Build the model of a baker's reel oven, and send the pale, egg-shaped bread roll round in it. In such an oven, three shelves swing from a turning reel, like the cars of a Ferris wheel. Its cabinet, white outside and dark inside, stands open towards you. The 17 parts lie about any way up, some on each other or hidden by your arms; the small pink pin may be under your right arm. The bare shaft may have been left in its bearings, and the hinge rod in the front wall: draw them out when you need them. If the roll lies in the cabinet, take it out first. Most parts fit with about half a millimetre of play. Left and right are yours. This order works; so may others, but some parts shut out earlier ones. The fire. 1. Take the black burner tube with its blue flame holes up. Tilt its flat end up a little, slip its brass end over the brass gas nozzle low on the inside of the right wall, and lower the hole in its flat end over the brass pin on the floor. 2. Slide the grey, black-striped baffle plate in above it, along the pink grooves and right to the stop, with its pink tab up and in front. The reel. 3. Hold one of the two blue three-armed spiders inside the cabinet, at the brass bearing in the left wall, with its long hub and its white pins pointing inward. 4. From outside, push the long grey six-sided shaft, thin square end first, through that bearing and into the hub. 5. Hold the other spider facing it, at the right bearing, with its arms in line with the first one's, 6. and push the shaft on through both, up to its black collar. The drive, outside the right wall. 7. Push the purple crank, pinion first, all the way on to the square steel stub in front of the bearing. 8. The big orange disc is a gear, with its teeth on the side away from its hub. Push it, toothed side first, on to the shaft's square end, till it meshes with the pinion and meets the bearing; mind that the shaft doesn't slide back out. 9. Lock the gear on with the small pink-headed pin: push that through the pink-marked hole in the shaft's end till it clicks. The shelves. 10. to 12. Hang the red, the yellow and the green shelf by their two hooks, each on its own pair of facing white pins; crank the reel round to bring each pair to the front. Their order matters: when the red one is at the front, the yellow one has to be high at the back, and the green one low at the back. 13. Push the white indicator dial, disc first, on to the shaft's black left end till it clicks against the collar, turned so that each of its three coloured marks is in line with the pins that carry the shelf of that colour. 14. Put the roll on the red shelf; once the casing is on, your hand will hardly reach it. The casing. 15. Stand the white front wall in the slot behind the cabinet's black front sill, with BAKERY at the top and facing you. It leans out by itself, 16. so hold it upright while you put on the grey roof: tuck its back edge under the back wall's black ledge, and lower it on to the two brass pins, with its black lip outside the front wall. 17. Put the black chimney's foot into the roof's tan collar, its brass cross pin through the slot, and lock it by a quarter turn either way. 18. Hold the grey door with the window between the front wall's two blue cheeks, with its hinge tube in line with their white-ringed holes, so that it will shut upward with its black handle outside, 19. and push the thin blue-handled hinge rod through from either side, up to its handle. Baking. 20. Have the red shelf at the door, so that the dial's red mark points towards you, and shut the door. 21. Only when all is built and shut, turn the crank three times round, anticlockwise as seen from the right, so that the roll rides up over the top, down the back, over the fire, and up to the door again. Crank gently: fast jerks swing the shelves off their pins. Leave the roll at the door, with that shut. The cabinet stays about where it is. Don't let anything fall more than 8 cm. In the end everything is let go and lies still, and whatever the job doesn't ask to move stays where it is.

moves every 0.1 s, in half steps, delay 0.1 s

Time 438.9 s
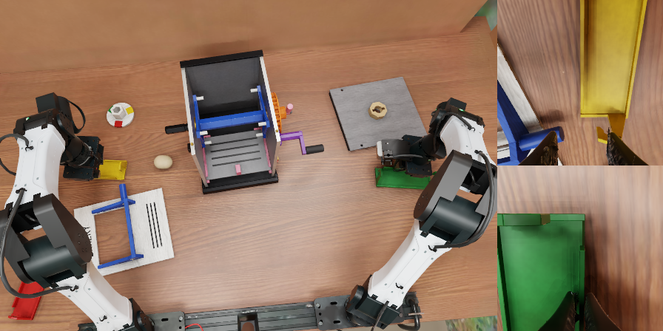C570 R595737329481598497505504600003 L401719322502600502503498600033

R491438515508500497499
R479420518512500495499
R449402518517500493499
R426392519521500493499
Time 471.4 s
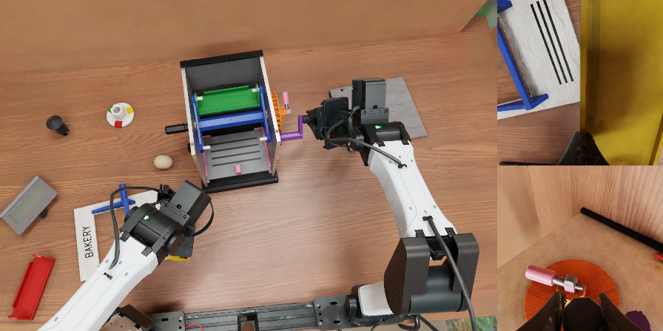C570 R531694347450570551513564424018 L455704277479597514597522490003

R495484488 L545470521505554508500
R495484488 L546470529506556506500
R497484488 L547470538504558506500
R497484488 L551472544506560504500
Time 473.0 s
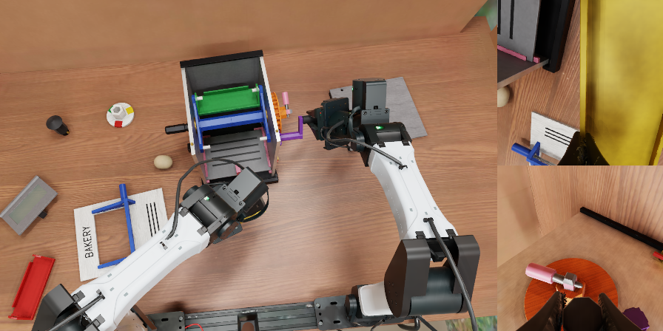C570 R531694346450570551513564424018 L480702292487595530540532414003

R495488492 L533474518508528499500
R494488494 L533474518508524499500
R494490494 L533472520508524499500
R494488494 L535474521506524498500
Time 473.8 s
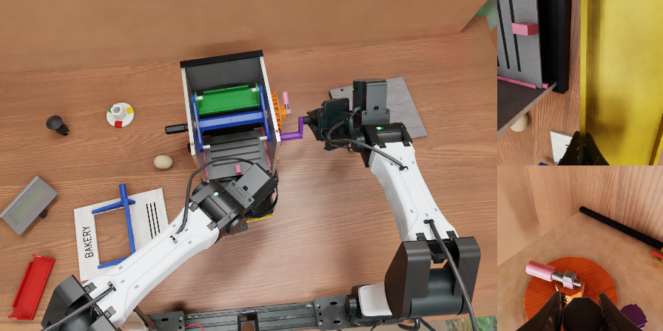C570 R531694346450570550513564424018 L485703295490594532522534408003

R494490494 L523474514506512494500
R494490496 L521472512506510494500
R494490496 L521472510507508492500
R494490496 L519472509507506492500
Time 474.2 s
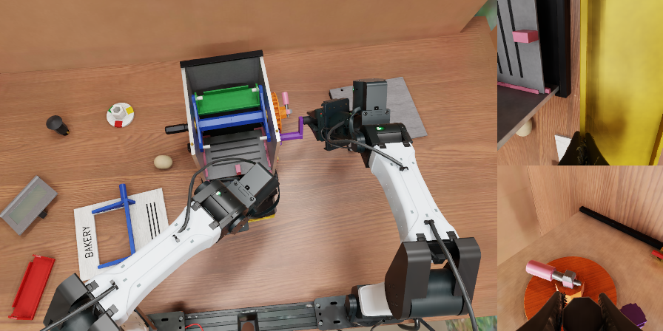C570 R531694345450570550513564424018 L486703295490594532518534408003

R494490496 L519472509507506492500
R494490496 L519474509507506492500
R494490498 L519474509507506492500
R494492498 L519474509507506492500
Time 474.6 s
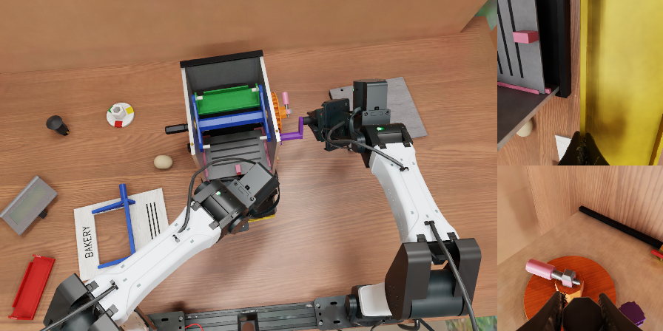C570 R531694345450570550513564424018 L486703295490594533518534408003

R494492500 L519474509507506492500
R494492500 L519474509507506492500
R494492500 L518476507506506494500
R494492500 L516478505504504494500
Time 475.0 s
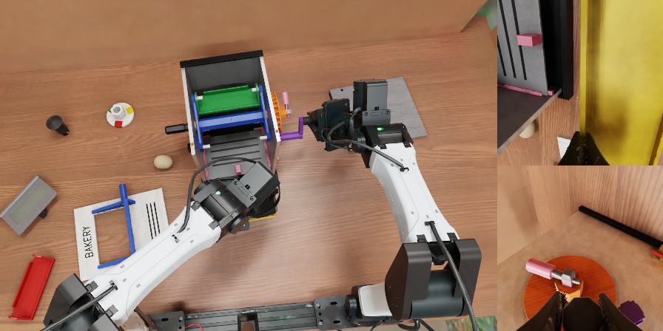C570 R531694345450570550513564424018 L486702296491594533518534408003

R494492500 L514478505504504494500
R494492500 L514478505504504494500
R494492500 L512480505504504494500
R496492500 L512480505504504494500
R496492500 L512480505504504494500
R496494500 L512480505504504494500
R496494500 L512480505504504494500
R496494500 L512482503504502496500
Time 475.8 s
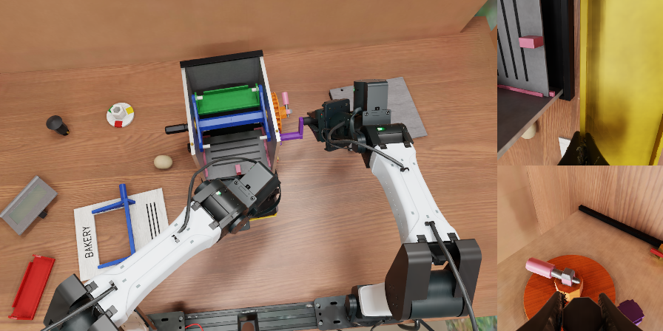C570 R531693345449570550513563424018 L487701296492594534517535408003

R496494500 L508486501
R496494500 L504490500
R496494500 L500494500
R496494500 L500494500
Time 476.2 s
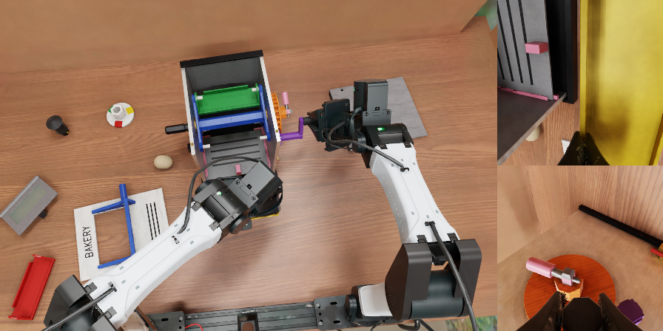C570 R531693345449570550512564424018 L488700296493593535516536408003

R496494502 L500494506
R496496502 L499494510
R496496502 L496494524
R496496502 L491496535
R496496502 L488502551
R496496502 L484506561
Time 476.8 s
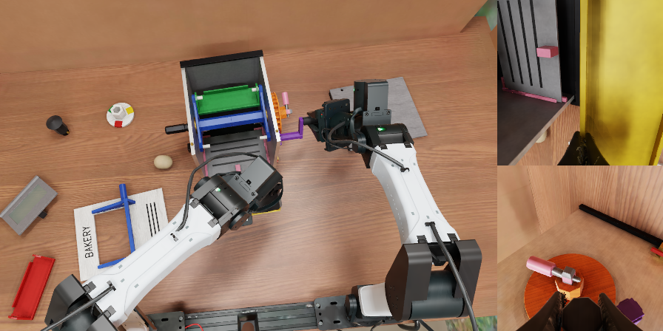C570 R531693345449570550512564424018 L489698300494593537516537409003

R496496502 L485508563498502502500
R496496502 L485506563
R498496502 L488506561
R498496502 L488506557
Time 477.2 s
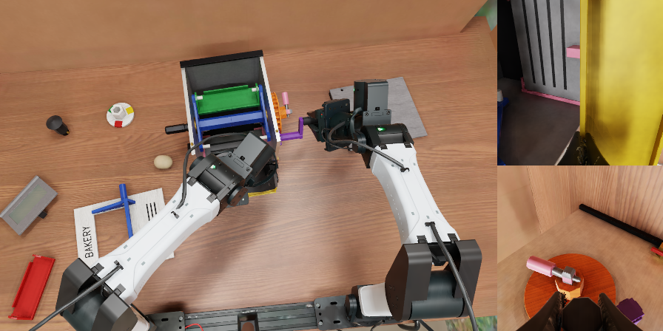C570 R531693345449570550512564424018 L486698310493592538516539409003

R498496502 L491508539
R498496502 L492508533
R498496502 L492506531
R498496500 L492506529
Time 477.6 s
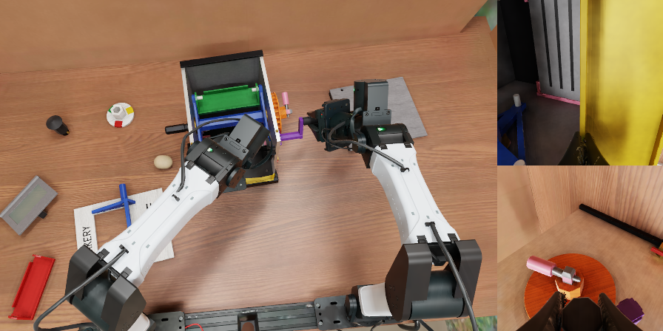C570 R531693345449570550512564424018 L486697317493592538515539409003

R498496502 L490508523
R498496502 L491508517
R498496502 L491508515
R498498502 L489508511
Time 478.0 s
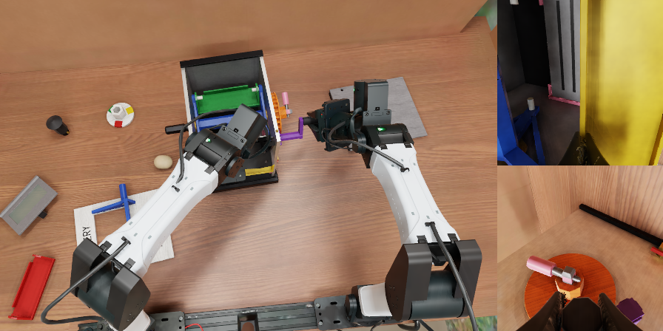C570 R531693345449570550512564424018 L485696322494592539515540409003

R498496502 L489508511
R498498500 L489508511494498500500
R498496502 L489510509
L490512505494498500500
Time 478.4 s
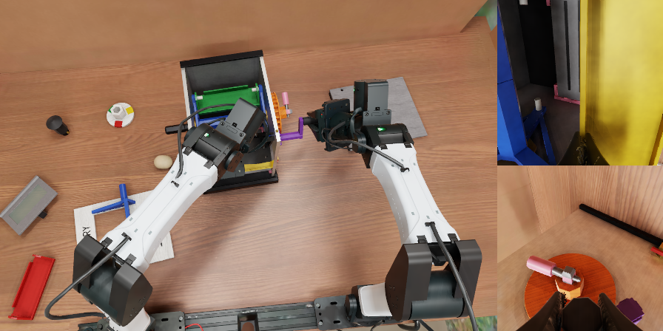C570 R531693345449570550512564424018 L485696324494592540515540410003

L492512505494498500500
R498496502 L492512503494498500500
R498496502 L492512503494498500500
L492512501494498500500
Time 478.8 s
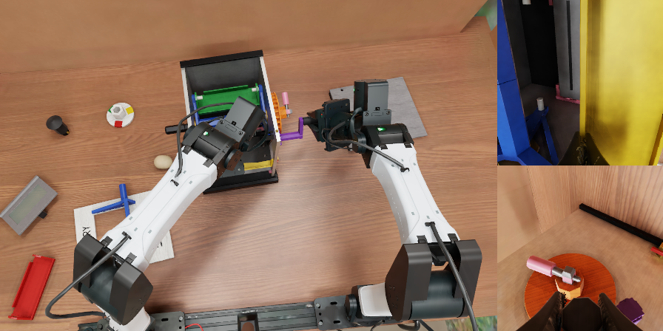C570 R531693345449570550512564424018 L485695324494592540515540410003

L492512501494498500500
L492512501494498500500
L492512501494498500500
L492512501494498500500
L494512500494498500500
L496508500
hold
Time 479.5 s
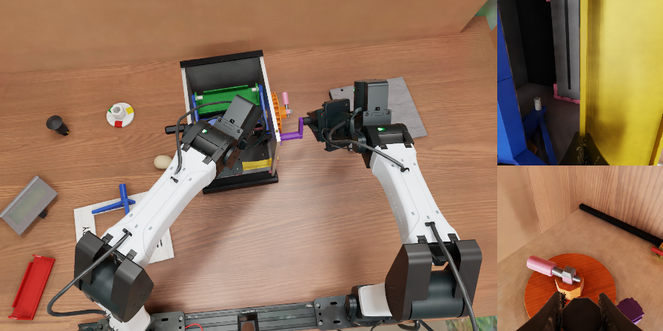C570 R531693345449570550512564424018 L484697325494592538515538409003

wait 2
R498496502
L498500504
L497498508
L497494516
